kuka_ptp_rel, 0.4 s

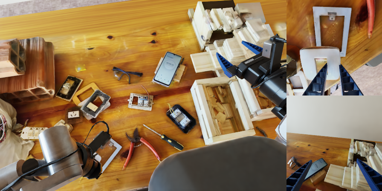R joints -10 -14 -43 -134 123 -77 65, 441 -323 267, 93 24 -27, 25 -97 -2, 101. L joints -40 73 -48 -142 -111 -89 -118, 205 221 62, -1 0 -100, -73 -68 0, 25. Camera 139 44 783, 37 -8 -92, -22 -98 0

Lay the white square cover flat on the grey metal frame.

L: PTP_REL {A1 -9.99, A2 -6.61, A3 -9.87, A4 4.42, A5 -1.00, A6 0.83, A7 -4.45}
L: GRIP(0.0)
